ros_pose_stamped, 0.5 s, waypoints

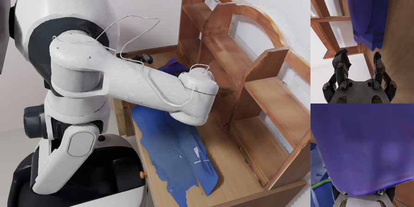R 427 -4 34, 13 48 -87, 99 -8 11, 40. L 297 236 91, 98 0 -21, -21 0 -98, 72. Camera 49 -735 833, 19 68 -71, 96 -28 0
right_pose: {position: {x: 0.4274, y: -0.0039, z: 0.0336}, orientation: {x: -0.699, y: -0.666, z: -0.222, w: 0.133}}
right_gripper: {position: 0.0400}
left_pose: {position: {x: 0.2968, y: 0.2357, z: 0.0913}, orientation: {x: -0.551, y: 0.550, z: -0.443, w: 0.444}}
left_gripper: {position: 0.0719}

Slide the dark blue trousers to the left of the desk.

right_pose: {position: {x: 0.4232, y: 0.0676, z: 0.0346}, orientation: {x: -0.696, y: -0.668, z: -0.224, w: 0.140}}
right_gripper: {position: 0.0402}
left_pose: {position: {x: 0.2969, y: 0.2349, z: 0.0917}, orientation: {x: -0.551, y: 0.549, z: -0.445, w: 0.444}}
left_gripper: {position: 0.0729}
